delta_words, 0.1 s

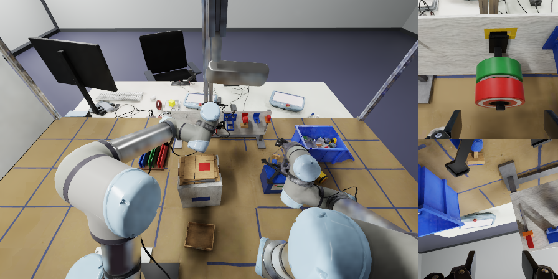R 374 643 581, 20 51 83, -94 -15 32, 55. L 5 680 719, 1 82 58, 100 -1 0, 87. Camera 926, 0 73 68, 100 0 0

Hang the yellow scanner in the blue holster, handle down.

R right 84 down 73 near 21 tipnear 15 cw 17 tipleft 11 open 1 L right 1 up 5 near 4 tipaway 0 open 1
